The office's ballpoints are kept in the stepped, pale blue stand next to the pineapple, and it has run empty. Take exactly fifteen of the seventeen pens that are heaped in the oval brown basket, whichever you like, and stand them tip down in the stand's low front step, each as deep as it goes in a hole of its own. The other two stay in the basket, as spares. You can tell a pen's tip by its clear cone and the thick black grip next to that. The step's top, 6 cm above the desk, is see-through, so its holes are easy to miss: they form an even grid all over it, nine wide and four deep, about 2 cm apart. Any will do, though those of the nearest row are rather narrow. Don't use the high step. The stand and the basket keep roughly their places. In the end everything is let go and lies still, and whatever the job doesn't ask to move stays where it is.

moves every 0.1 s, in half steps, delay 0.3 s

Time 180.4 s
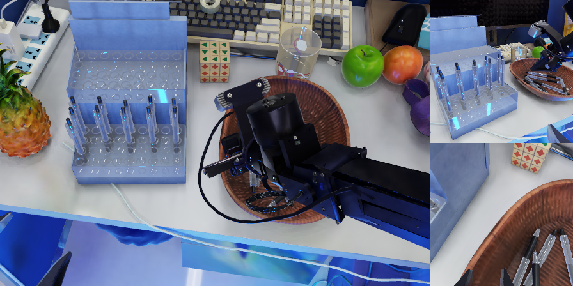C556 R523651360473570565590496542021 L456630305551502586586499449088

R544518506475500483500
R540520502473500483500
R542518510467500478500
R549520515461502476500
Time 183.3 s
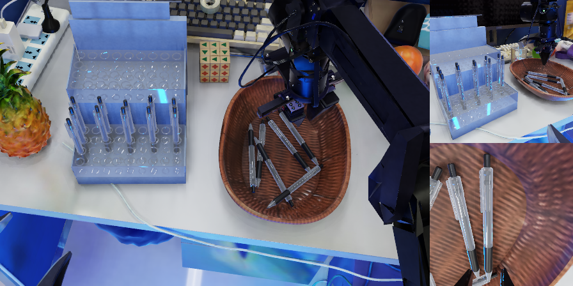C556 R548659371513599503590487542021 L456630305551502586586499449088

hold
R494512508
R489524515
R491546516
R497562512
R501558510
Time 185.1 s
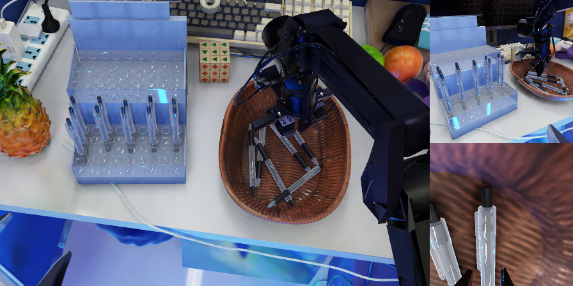C556 R547673374513599504590486542021 L456630305551502586586499449088

R502504498500500500492
R502504498500500500492
R502496498
R502486498
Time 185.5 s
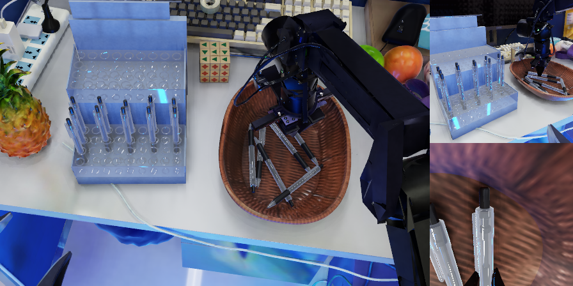C556 R547674375513599504590486542009 L456630305551502586586499449088

R502472498
R500460500
R498446502
R500436500504500502492
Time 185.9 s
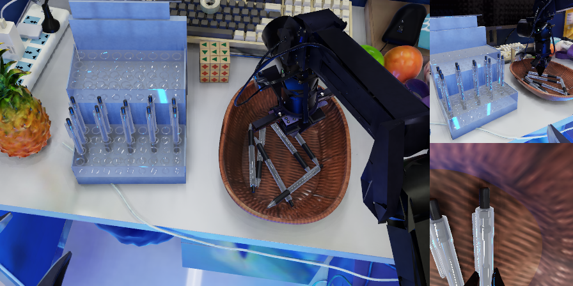C556 R547672374514599503590486542009 L456630305551502586586499449088

R500426498516498509492
R498412500529496515492
R491402512539496522492
R489408515541496524492
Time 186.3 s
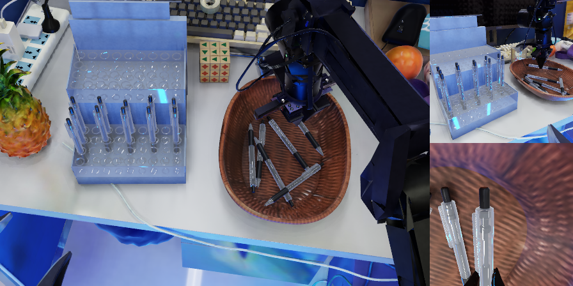C556 R548663373513599505590486542009 L456630305551502586586499449088

R491448512525498515492
R491474512514498509492
R492492506504498504492
R492492504
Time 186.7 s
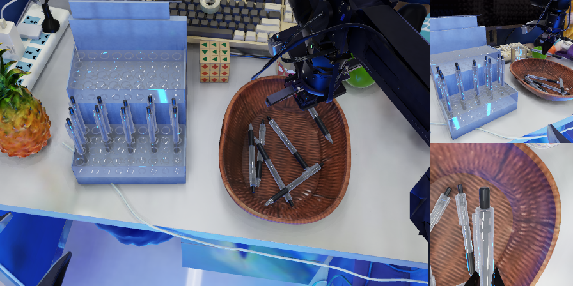C556 R548648374503597526590487541009 L456630305551502586586499449088

R492490504
R492492504
R494494502
R496494502
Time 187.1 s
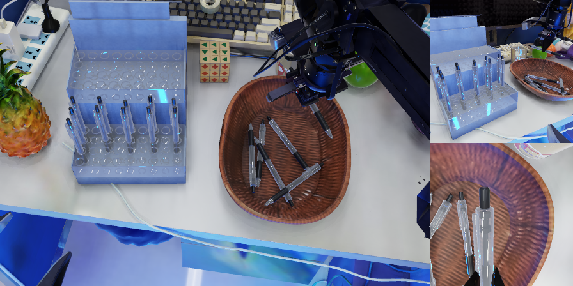C556 R548648375502596527590487541009 L456630305551502586586499449088

R498496502
R498496502
hold
hold
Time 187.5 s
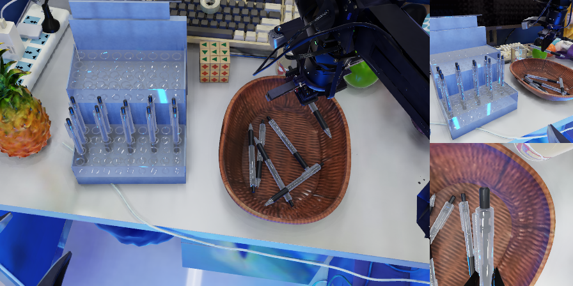C556 R547647375501596527590487541009 L456630305551502586586499449088

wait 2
R480496495514500507492
R460494490527498513492
R439484485533498518492
R429480486533500518492
R441484487525502515492
R445486483521502513492
R445484477521504511492
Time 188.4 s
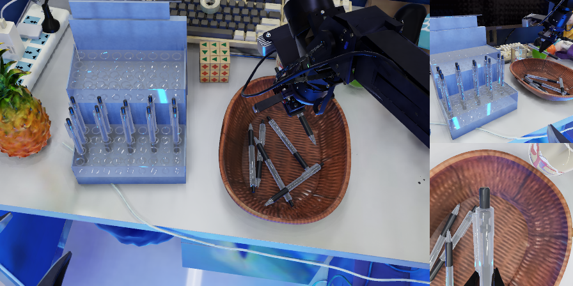C556 R535645370490589544590489542009 L456630305551502586586499449088

R437480473523502511492
R461486486518504509492
R465486486518504509492
R455484478519504511492
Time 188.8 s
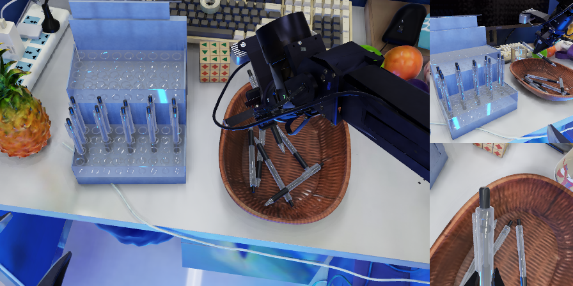C556 R523643364483582555590490542009 L456630305551502586586499449088

R437478469523502513492
R461484484518504509492
R465486488518506509492
R455484480519504511492
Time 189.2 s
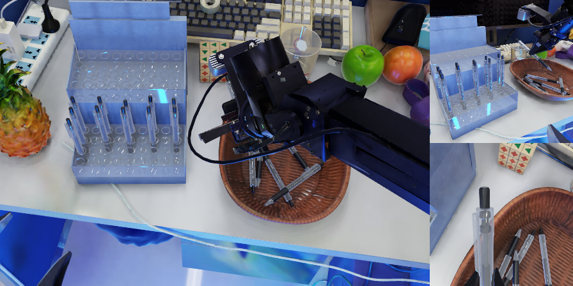C556 R515640359478575562590491542009 L456630305551502586586499449088

R437478471523502513492
R461482484515504511492
R462486490517504511492
R453486484521504511492
